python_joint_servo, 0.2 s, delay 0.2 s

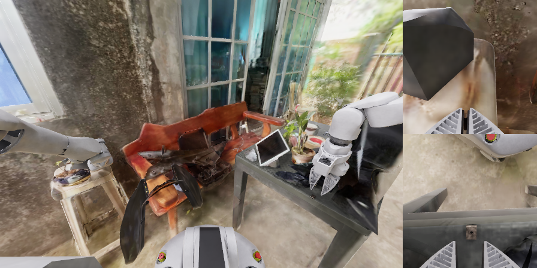R joints 47 -68 -157 -91 -2 19 58, 217 -462 47, 5 -7 -100, 81 59 0, 28. L joints -13 52 145 -72 -147 -12 34, 433 609 12, 55 50 -67, 68 -74 0, 5. Base. Camera -239 23 548, 89 1 -45, 0 -100 -2
right.servo_j([0.814, -1.185, -2.738, -1.597, -0.027, 0.332, 1.019])
right.gripper.move(0.028)
left.servo_j([-0.226, 0.910, 2.531, -1.249, -2.561, -0.201, 0.595])
left.gripper.move(0.005)
base.move(0.000, 0.000, 0.000)

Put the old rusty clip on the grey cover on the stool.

right.servo_j([0.812, -1.182, -2.734, -1.596, -0.028, 0.335, 1.019])
right.gripper.move(0.027)
left.servo_j([-0.224, 0.908, 2.530, -1.246, -2.565, -0.201, 0.595])
left.gripper.move(0.000)
